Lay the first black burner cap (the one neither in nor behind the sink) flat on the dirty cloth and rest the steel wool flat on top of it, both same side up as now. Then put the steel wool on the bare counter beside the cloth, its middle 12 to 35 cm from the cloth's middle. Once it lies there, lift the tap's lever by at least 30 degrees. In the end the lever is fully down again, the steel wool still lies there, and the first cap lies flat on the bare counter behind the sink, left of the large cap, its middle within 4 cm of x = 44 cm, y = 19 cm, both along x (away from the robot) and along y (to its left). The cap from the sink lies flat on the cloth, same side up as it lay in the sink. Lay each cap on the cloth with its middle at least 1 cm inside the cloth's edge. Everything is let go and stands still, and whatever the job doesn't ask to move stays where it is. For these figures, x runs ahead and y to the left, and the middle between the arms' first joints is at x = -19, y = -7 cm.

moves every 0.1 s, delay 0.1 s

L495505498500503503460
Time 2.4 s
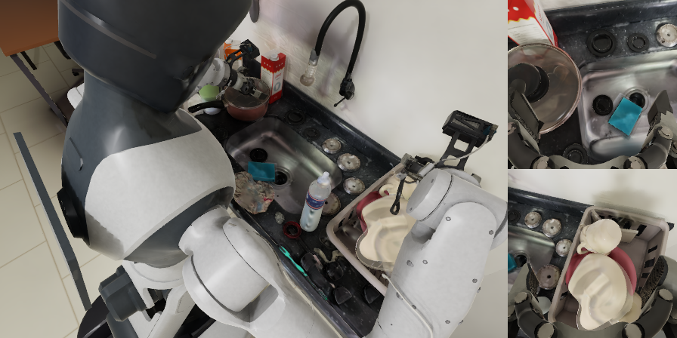C553 R599614336548557567582499442121e546632241 L505643448569559541551499414121e399656417

L489511496501506505460
L482517495501510509460e467480509
L478522493501514512465e461471513
L474523495503515513476
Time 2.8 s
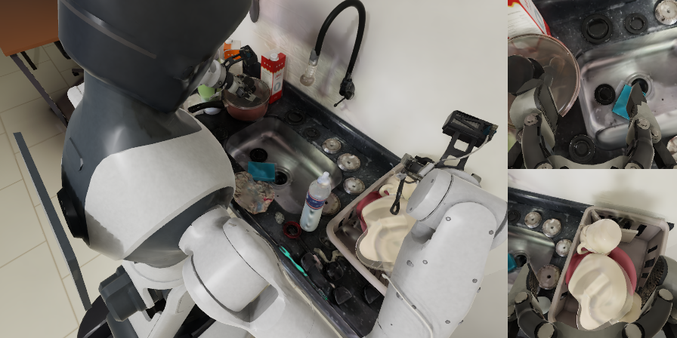C553 R599614336548557567582499442121e546632241 L501648445568566532540503408070e391652418

L474525494502514513490
L474525494502513513500e469469507
L474526495502514513500e470462510
L475526496502515514500
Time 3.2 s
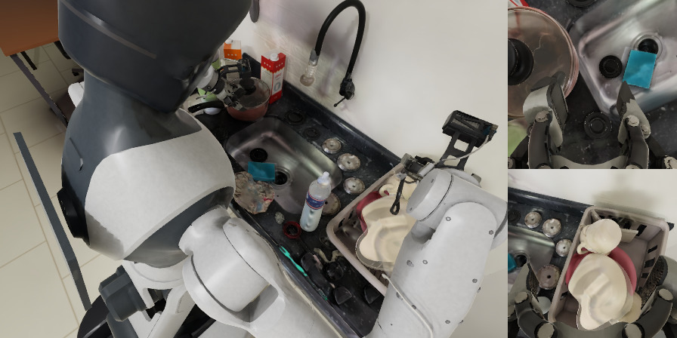C553 R599614336548557567582499442121e546632241 L491658441561577520517512402053e379641421

L477525496501514513500
L479523497502514513500e488469510
L480523497502514513500e491464514
L480522498502514513500
